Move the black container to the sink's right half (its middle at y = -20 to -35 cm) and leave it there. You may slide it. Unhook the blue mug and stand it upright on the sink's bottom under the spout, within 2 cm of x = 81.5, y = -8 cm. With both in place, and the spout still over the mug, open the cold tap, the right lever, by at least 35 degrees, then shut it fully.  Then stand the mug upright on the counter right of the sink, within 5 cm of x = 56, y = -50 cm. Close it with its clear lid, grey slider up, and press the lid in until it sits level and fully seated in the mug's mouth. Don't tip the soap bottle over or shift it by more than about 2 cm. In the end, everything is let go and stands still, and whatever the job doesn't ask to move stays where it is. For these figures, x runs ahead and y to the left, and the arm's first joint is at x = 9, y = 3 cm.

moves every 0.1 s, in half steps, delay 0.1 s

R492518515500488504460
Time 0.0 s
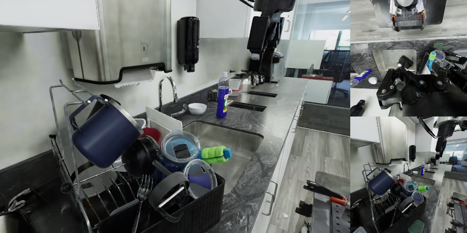C520 R546514371498599511440508421088e655441312

R483536532499476507460
R468570560497454515461
R458598580495440521471
R451622597494426523481
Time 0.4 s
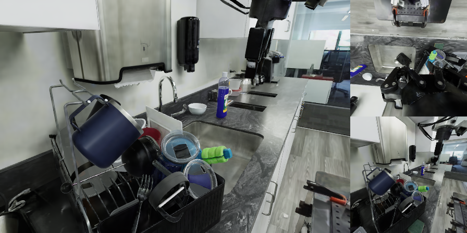C520 R543519376492599510451505413060e654440315

R445634603493420526491
R439638604493416526500
R439630599495420525500
R452596577498440519500
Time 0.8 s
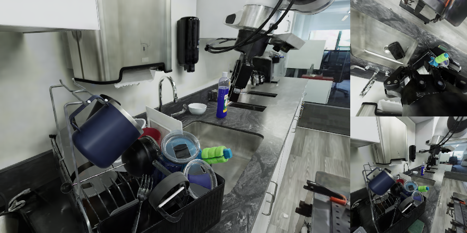C520 R535538391476597500489497401046e645436328

R451586575500444518500
R457556561501456515500
R452560568502452517500
R459552564503460514500
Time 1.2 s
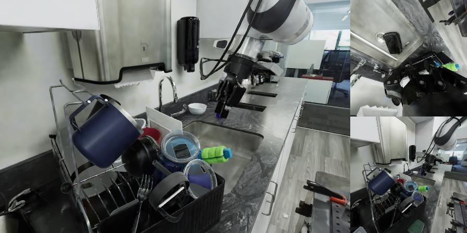C520 R531552400469594489517495402046e631434340

R454570576501452515500
R458564567502458512500
R450584578501448515500
R456568563501458511500
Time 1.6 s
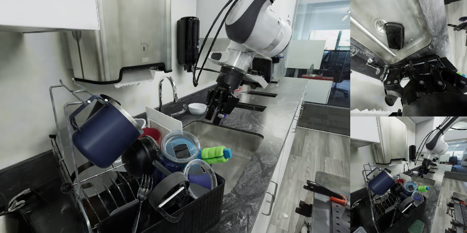C520 R526561408464591482538497408046e616437346

R442594571498450514500
R430618577498440517500
R412646573497440520500
R400670568498444517500
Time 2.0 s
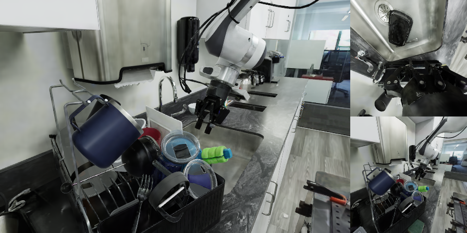C520 R519573415462588472560501420046e596445354

R391682541496456513500
R380682517497466511500
R380672499497476511500
R381658492498482510500
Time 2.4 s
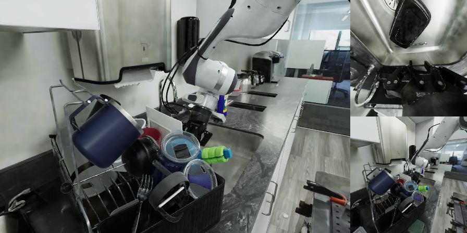C520 R506599419465586463576503435046e577464367

R399630496500488509500
R415606506502492508500
R442564514501496506500
R464530521501500506500
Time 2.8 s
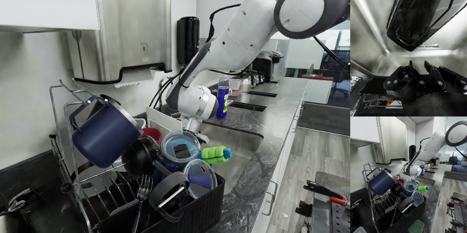C520 R493619415467585460580503440046e567481372

R478508523501502506500
R485496519501502506500
R489494514
R491496509
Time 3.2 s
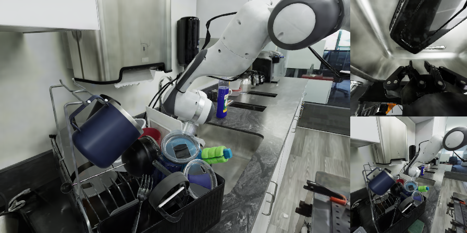C520 R490622417466585460580504441046e565486373

R494500505
R497502504
hold
hold
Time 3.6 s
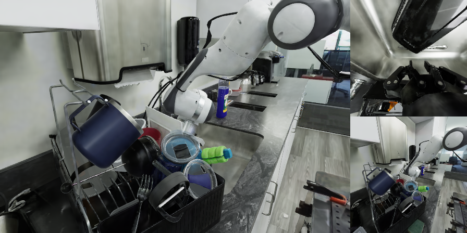C520 R489621418464584460580505440046e566486374

hold
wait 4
R493524495
R488548490
R482572487
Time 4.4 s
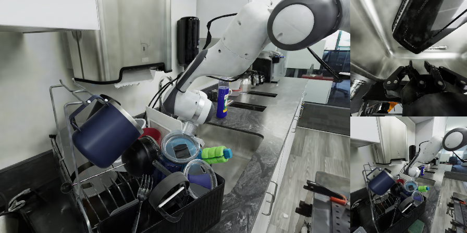C520 R489623417464584460580506440046e565487374

R479588486
R496574505
R512554523
R528526542
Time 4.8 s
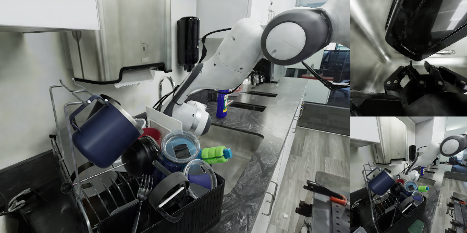C520 R487634415465585460580505440046e563494376

R537506550
R543496552500500500500
R546492546501500497500
R561494552503498496500
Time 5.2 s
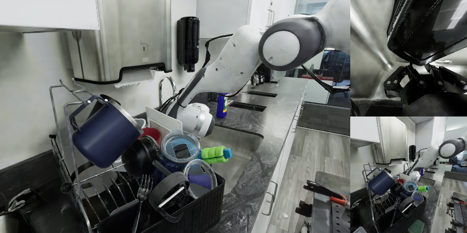C520 R492637423463585462579507439046e565497379

R577494557505496493500
R594494568506496490500
R606494574507496487500
R611492575507496487500
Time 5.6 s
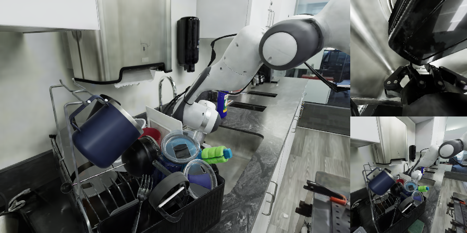C520 R502637434464587466578509439046e568497383

R612492573505496488500
R611490571505498488500
R610490569505498488500
R602490562506496490500
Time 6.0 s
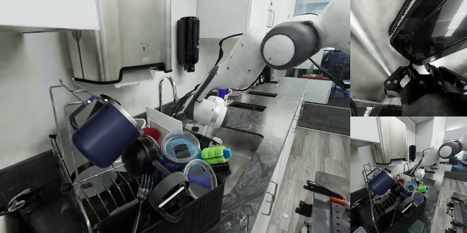C520 R516637449468590472578509438046e573497388

R591490554504496491500e535486529
R563490530501496493500e526486520
R535488511499496494500
R512488498
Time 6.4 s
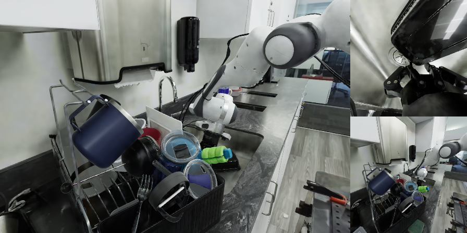C520 R528638458470592474579508439046e577497392

R510488493
R510488493
R510488493
R508488494
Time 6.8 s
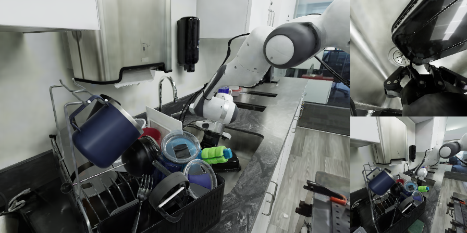C520 R529638458471592474580508440046e577497392

R506490495
R505492493
R506494490
R504496491
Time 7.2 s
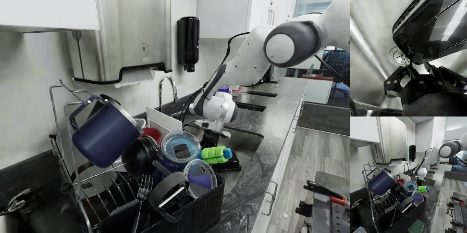C520 R529637458472593474580507441046e577496392

R504496491
R502498495
hold
hold
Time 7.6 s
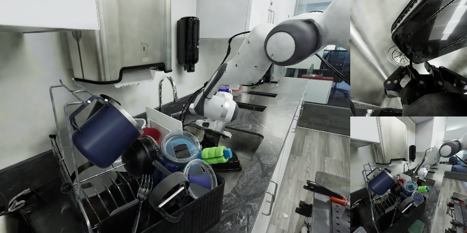C520 R530636457473592473580506440046e577495392

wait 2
R498474492
R496448484
R500402470496520497500
R507366458493538495500
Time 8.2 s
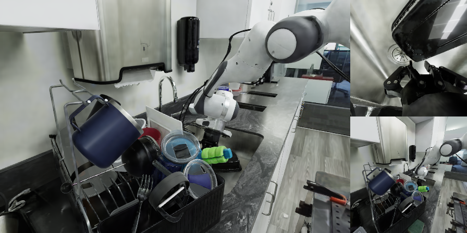C520 R529633456472592473579506439046e578491391

R516344449489558492500
R523334441486572491500
R525330431486582489500e553338407
R524330424484586490500e566344398
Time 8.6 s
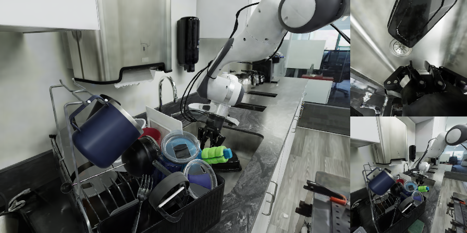C520 R530612451470592476559498420046e580474382

R521328419486588489500
R520326417489586488500
R517324415489584488500
R510324411489584488500
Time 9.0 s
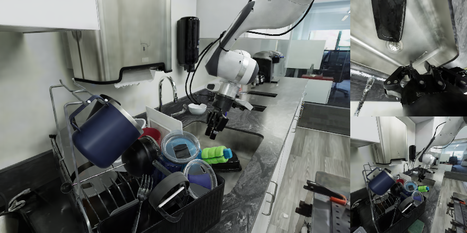C520 R532587440467592480519486403046e590454368

R508324410490584489500
R506328416491582491500
R504372439495560496500
R496380437493560499500
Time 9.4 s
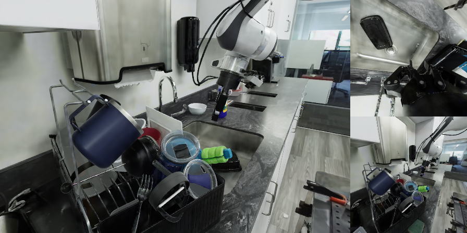C520 R533563427469594486479479405046e608439352

R496420462496546500500
R488408450493556499500
R472400429486566498500
R457388405479576499500
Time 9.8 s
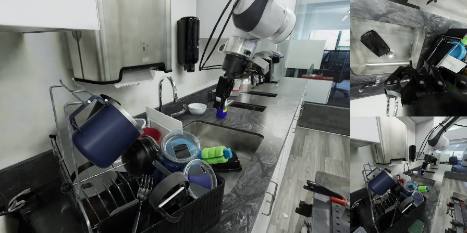C520 R533550417469594489453474415046e624435344

R444390383472580503500
R442400375469580505500
R439420369464580505500
R434436368461580507500
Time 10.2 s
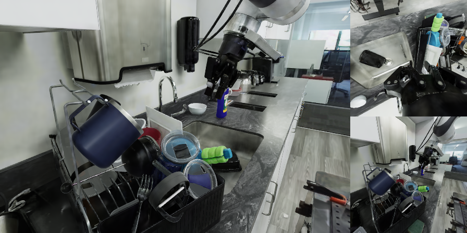C520 R524535397465593488425465444046e636434337

R425448363458580510500
R416454364457580513500
R409458365458580515500
R407458364456580516500
